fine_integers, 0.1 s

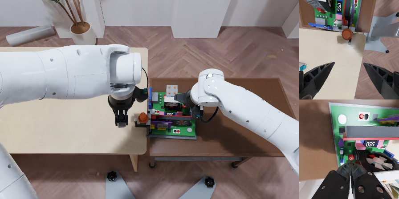R 515 -68 90, 32 11 -94, -2 99 11, 0. L 399 184 186, 1 11 -99, -99 -14 -2, 84. Camera 85 64 814, 51 3 -86, 5 -100 0
51516,-6813,8965,11,28061,1607,0,39924,18378,18622,-23001,20002,1036,8357

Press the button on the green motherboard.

51313,-6685,8361,39,28133,1633,0,39952,18382,18627,-23049,19969,1006,8480
